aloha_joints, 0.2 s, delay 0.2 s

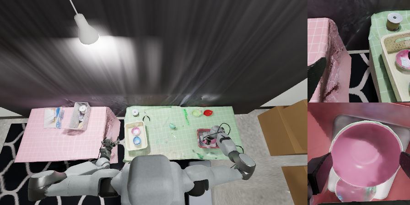R joints -42 20 -29 75 -14 5 -50, 308 -508 74, 0 1 -100, 99 14 0, 81. L joints 72 1 29 -126 -70 -26 -39, 327 349 268, 77 0 -64, 0 -100 1, 100. Camera 64 -20 1560, 41 0 -91, -3 -100 -1
[1.260, 0.011, 0.507, -2.207, -1.214, -0.453, -0.686, 0.99, -0.733, 0.347, -0.502, 1.304, -0.237, 0.079, -0.875, 0.81]

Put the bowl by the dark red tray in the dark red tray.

[1.260, 0.011, 0.507, -2.207, -1.214, -0.453, -0.686, 1.00, -0.737, 0.376, -0.500, 1.260, -0.252, 0.087, -0.861, 0.60]
